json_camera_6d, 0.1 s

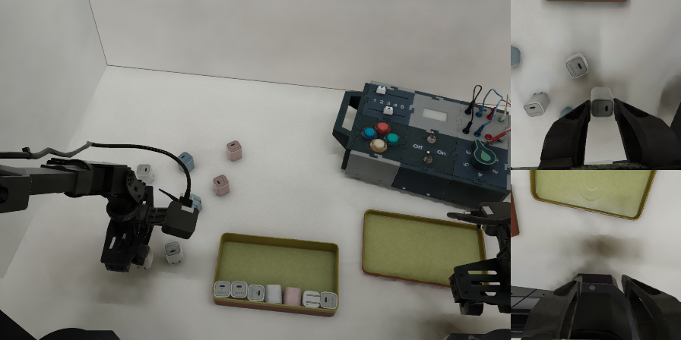R 342 207 680, 0 57 82, 100 -1 0, 52. L -204 145 800, -1 64 77, -12 76 -64, 29. Camera 820, 0 -57 -82
{"right": {"position": [0.342, 0.207, 0.680], "rotation": [-0.007, -0.822, 0.569, 1.000, -0.008, 0.001], "gripper": 0.052}, "left": {"position": [-0.204, 0.145, 0.800], "rotation": [0.993, 0.096, -0.068, -0.117, 0.762, -0.637], "gripper": 0.029}}

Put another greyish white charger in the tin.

{"right": {"position": [0.342, 0.207, 0.680], "rotation": [-0.005, -0.823, 0.568, 1.000, -0.006, 0.001], "gripper": 0.052}, "left": {"position": [-0.163, 0.133, 0.790], "rotation": [0.992, 0.103, -0.073, -0.124, 0.713, -0.690], "gripper": 0.015}}
